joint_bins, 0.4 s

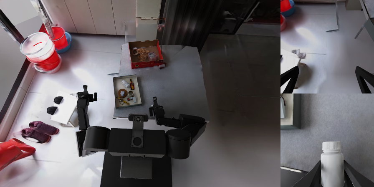R joints -35 34 82 -125 -21 -73 79, 327 -114 73, 49 10 -87, 20 -98 0, 34. L joints 2 -23 20 102 26 -13 -59, 432 408 100, 78 3 -62, 2 -100 -3, 99. Camera -160 -11 1255, 47 1 -88, 4 -100 1

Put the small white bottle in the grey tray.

112 111 127 137 111 150 130 0 128 128 128 128 128 128 128 252
